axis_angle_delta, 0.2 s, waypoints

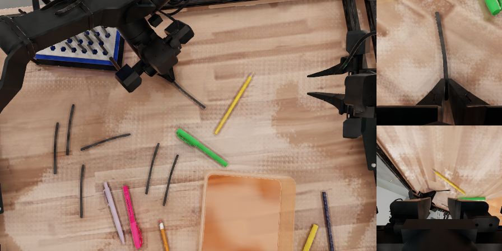R 124 -268 117, 24 75 -61, -94 3 -34, 30. L 201 12 11, -50 -38 -78, -60 80 -1, 3. Camera 5 -8 699, 11 -1 -99, -11 -99 0

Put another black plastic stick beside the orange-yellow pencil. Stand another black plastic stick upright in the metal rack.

right rotation: 0.05 -0.98 -0.20 0.1
left position: 0.0 0.0 0.1; rotation: 0.24 -0.95 -0.17 0.3; gripper: 0.0
